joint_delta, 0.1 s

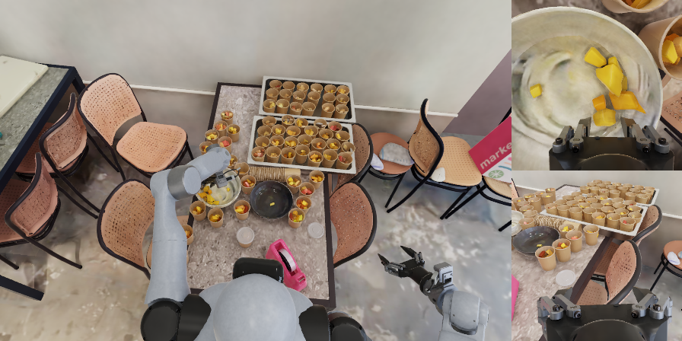R joints -132 49 109 122 50 -36 -54, 300 -455 262, 75 29 -60, 37 -93 1, 90. L joints 138 81 -50 -57 -19 -22 45, 635 263 30, 10 28 -95, -52 83 19, 44. Camera -101 6 1298, 56 2 -83, 7 -100 2

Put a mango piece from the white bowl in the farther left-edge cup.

L511480459501533508518501
